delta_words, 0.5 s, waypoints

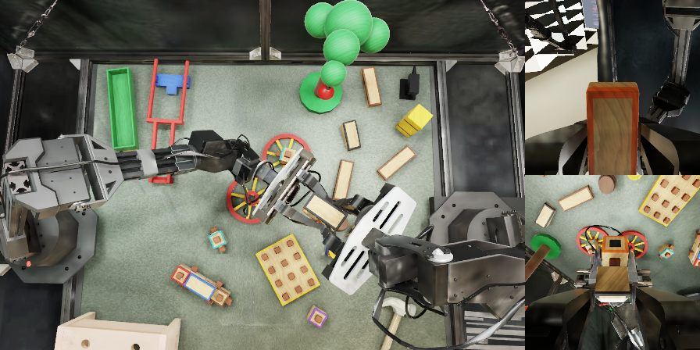R 106 580 20, -29 91 30, -59 8 -80, 31. L 106 635 21, 77 -27 -58, 59 -5 81, 31. Camera 861, 0 99 15, 100 0 0

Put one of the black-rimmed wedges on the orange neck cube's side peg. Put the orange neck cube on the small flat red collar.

R left 3 near 2 tipaway 0 close 31 L right 0 tipaway 0 close 31
